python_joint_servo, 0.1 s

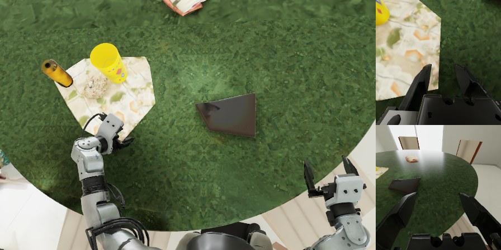R joints -27 -8 -32 -50 -24 72 67, 308 -204 160, 93 27 -26, 27 -96 -2, 82. L joints -39 63 2 39 -7 32 -67, 319 352 35, 54 -30 -79, -46 -89 2, 46. Camera 145 24 866, 27 16 -95, 19 -97 -11
right.servo_j([-0.472, -0.132, -0.555, -0.868, -0.423, 1.256, 1.167])
right.gripper.move(0.082)
left.servo_j([-0.688, 1.107, 0.034, 0.679, -0.131, 0.559, -1.168])
left.gripper.move(0.046)

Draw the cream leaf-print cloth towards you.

left.servo_j([-0.675, 1.127, 0.045, 0.704, -0.129, 0.536, -1.170])
left.gripper.move(0.045)
